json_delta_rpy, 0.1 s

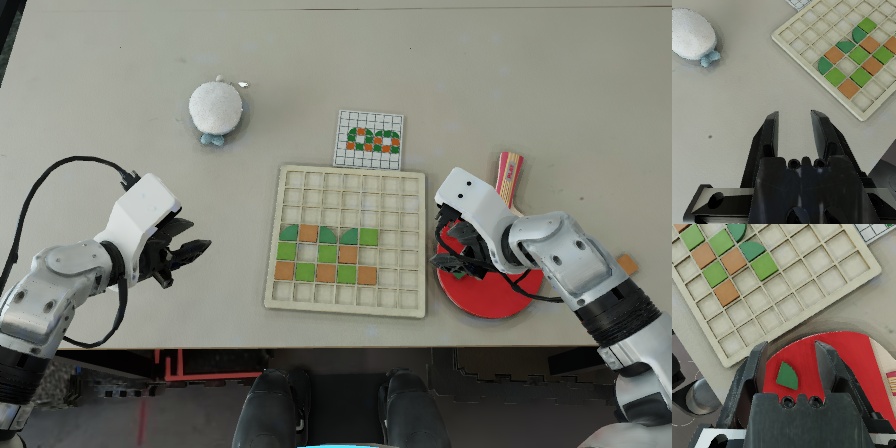R 308 -150 45, 27 49 -83, 79 -60 -9, 46. L 318 180 86, 51 -54 -68, -72 -70 1, 33. Camera 89 3 678, 38 -1 -93, -2 -100 0

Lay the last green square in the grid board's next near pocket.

{"right": {"position": {"x": -5.9, "y": -18.5, "z": 1.5}, "rotation": {"roll": 0.1, "pitch": -0.6, "yaw": -6.9}, "grip": 0.56}}
